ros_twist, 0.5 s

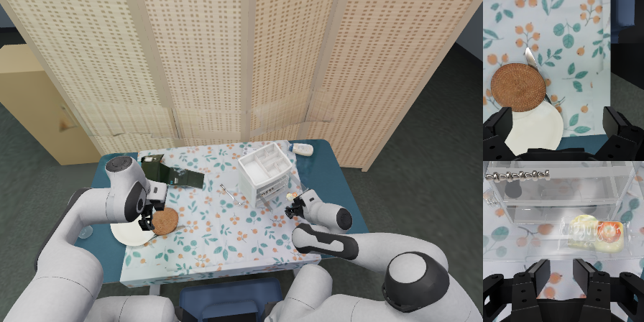R 424 -317 138, 56 32 -77, 49 -87 -1, 29. L 327 247 295, 0 0 -100, -100 1 0, 85. Camera -92 -69 1140, 62 -2 -78, -4 -100 -1

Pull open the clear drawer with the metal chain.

right_twist: {linear: {x: -0.006, y: -0.003, z: 0.002}, angular: {x: 0.00, y: 0.00, z: 0.00}}
right_gripper: {position: 0.024}
left_twist: {linear: {x: 0.000, y: 0.000, z: 0.000}, angular: {x: 0.00, y: 0.00, z: 0.00}}
left_gripper: {position: 0.085}
